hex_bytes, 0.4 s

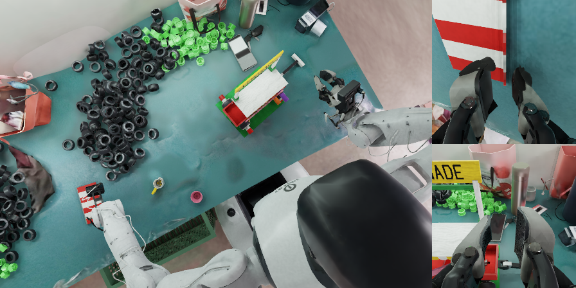R 347 931 272, -64 -1 77, 77 1 64, 24. L -494 1237 -243, -43 89 -14, 85 45 27, 16. Camera 1265, 0 100 4, 100 0 0

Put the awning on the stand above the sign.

800800800800800800CC27FD7FA83E800800800DF3
